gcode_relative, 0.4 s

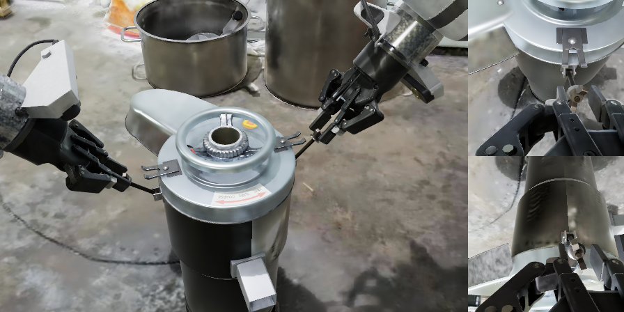R 462 -193 -44, -15 62 -77, -97 -24 0, 30. L 381 135 -43, 15 -62 -77, -97 -24 1, 30. Camera -130 -3 428, 75 -5 -66, -8 -100 -1

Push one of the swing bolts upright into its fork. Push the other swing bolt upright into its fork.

T1 G91 G1 X0.0 Y0.0 Z0.0 A-0.4 B0.0 C0.1 S30.1
T2 G91 G1 X-0.4 Y0.3 Z0.2 A0.1 B0.0 C0.0 S30.5
